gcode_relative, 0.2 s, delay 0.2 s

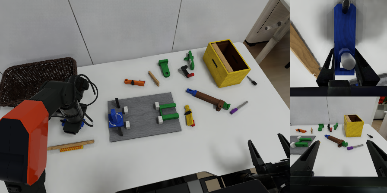R 113 -335 158, 100 -3 5, -3 -100 -2, 92. L 351 238 17, 6 12 -99, 93 -36 2, 30. Camera 43 44 671, 49 -11 -86, -22 -98 0

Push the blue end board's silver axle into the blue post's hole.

T2 G91 G1 X-0.5 Y0.3 Z11.3 A0.0 B0.1 C0.0 S18.3
